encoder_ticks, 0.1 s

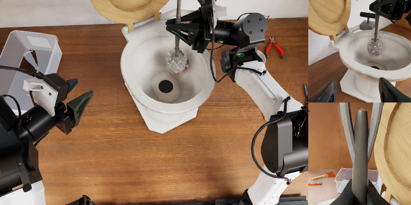R joints 9 109 84 51 -73 23, 438 -15 385, 10 99 13, 99 -11 2, 12. L joints 21 54 69 -44 59 26, 274 198 382, 72 -64 -27, -66 -75 1, 46. Camera 21 54 901, 38 -3 -92, -5 -100 1
2155,3291,3005,2631,1213,2311,12,2284,2658,2836,1548,2714,2349,46

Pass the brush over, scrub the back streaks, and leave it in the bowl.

2163,3269,2977,2626,1211,2300,0,2284,2658,2836,1548,2714,2349,47
